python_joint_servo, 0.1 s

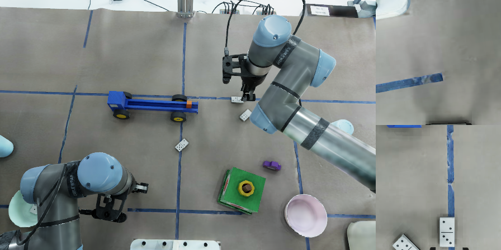R joints 45 -49 74 -81 119 -35, 594 -218 54, 0 -1 -100, 100 -2 0, 35. L joints -16 -115 -103 -97 -101 -250, 272 152 12, 0 0 -100, 15 99 0, 43. Camera 195 -22 807, 35 0 -94, 2 -100 1
right.servo_j([0.787, -0.859, 1.295, -1.414, 2.081, -0.615])
right.gripper.move(0.035)
left.servo_j([-0.285, -2.007, -1.804, -1.686, -1.758, -4.370])
left.gripper.move(0.043)

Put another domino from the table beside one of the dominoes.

right.gripper.move(0.034)
left.servo_j([-0.295, -2.003, -1.880, -1.612, -1.765, -4.363])
left.gripper.move(0.002)
